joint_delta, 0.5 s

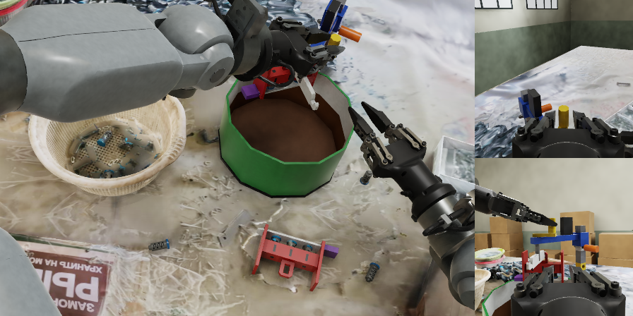R joints -11 18 -62 119 57 27 33, 544 -144 190, 91 42 1, 42 -91 0, 27. L joints 130 60 -82 -91 -103 -4 8, 615 -94 263, 46 -82 -34, -87 -49 0, 30. Camera 9 197 851, 55 -17 -82, -9 -99 14

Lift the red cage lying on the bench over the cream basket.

R500500500500500500500501 L474480498483494518508501
